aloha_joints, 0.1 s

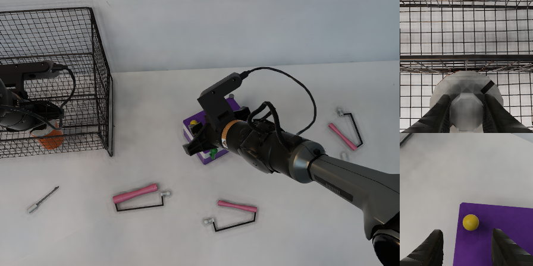R joints 33 104 -62 -19 5 17, 406 -33 120, 60 39 -70, 55 -84 0, 35. L joints 0 103 -74 -4 41 2, 429 296 129, 38 0 -92, 1 -100 0, 21. Camera 10 -6 783, 49 -3 -87, -6 -100 0
[0.004, 1.804, -1.296, -0.069, 0.722, 0.033, 0.21, 0.579, 1.820, -1.075, -0.324, 0.081, 0.297, 0.35]

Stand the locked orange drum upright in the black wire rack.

[0.001, 1.810, -1.297, -0.073, 0.732, 0.038, 0.00, 0.579, 1.820, -1.075, -0.324, 0.081, 0.297, 0.34]
